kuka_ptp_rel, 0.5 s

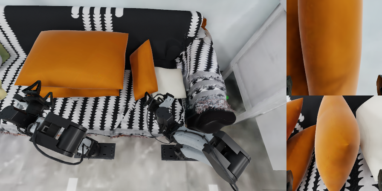R joints 44 64 7 43 27 51, 272 -74 128, 94 27 -22, 6 -74 -68, 98. L joints 71 79 33 34 72 -79, 253 465 215, 100 -4 -7, 7 1 100, 97. Camera -93 -15 849, 46 -1 -89, 2 -100 2

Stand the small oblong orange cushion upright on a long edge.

R: PTP_REL {A1 -0.06, A2 -0.11, A3 0.10, A4 -0.22, A5 -0.06, A6 -0.01}
R: GRIP(98.1)
L: GRIP(97.7)
